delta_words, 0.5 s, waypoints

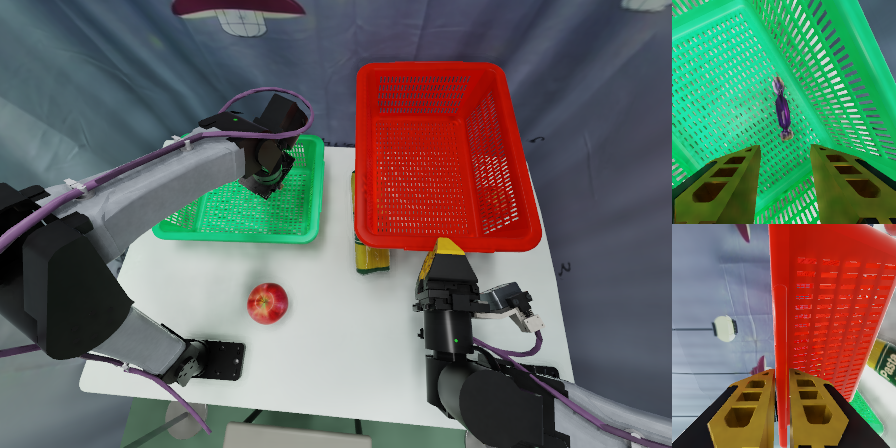R 137 367 96, 8 0 100, 0 100 0, 8. L -169 524 304, -24 90 36, 56 -17 81, 41. Camera 612, -3 94 34, 100 3 0

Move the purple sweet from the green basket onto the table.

R right 0 tipaway 0 close 8 L left 21 down 70 away 28 cw 1 close 1
